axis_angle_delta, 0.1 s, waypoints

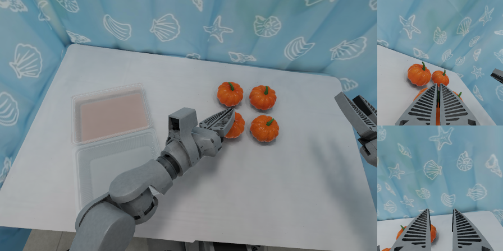R 424 -302 203, 98 -1 -18, -6 -97 -25, 54. L 476 -44 93, 58 -78 -24, -56 -60 58, 4. Camera 236 147 560, 41 -13 -90, -14 -99 7

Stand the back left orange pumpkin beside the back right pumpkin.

right position: 0.0 0.0 0.0; rotation: 0.64 0.67 0.38 0.2
left position: 0.4 -0.2 -1.2; rotation: -0.49 -0.86 0.12 0.6; gripper: 0.2
